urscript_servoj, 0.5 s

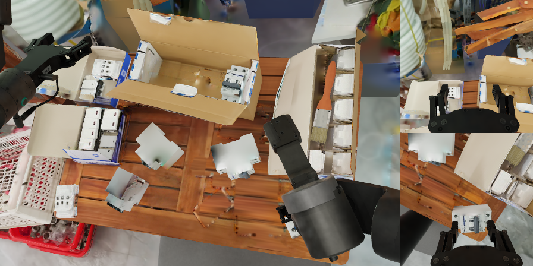R joints 67 65 -115 -135 110 26 -58, 216 -178 131, 19 8 -98, 41 -91 0, 48. L joints 7 16 0 -125 -19 61 3, 474 225 276, 82 -10 -56, -14 -99 -3, 72. Camera 126 -187 839, 28 26 -92, 6 -97 -25
servoj([1.1694, 1.1415, -2.0031, -2.3485, 1.9247, 0.4536, -1.0065]) # right
rq_move(85) # right
servoj([0.1144, 0.2754, -0.0070, -2.1899, -0.3271, 1.0683, 0.0508]) # left
rq_move(0) # left

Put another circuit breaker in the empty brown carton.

servoj([1.1516, 1.1778, -2.0320, -2.3673, 1.8594, 0.4559, -0.9813]) # right
rq_move(84) # right
